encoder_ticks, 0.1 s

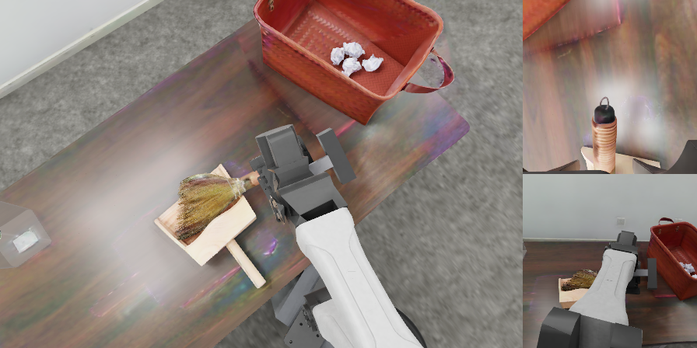R joints -35 70 52 -46 9 81, 149 240 109, 37 25 -90, -39 -83 -39, 58. Camera 13 162 757, 21 13 -97, 55 -84 0
1647,2849,2635,1524,2150,2967,58

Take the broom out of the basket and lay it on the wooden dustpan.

1659,2820,2756,1377,2154,2989,58
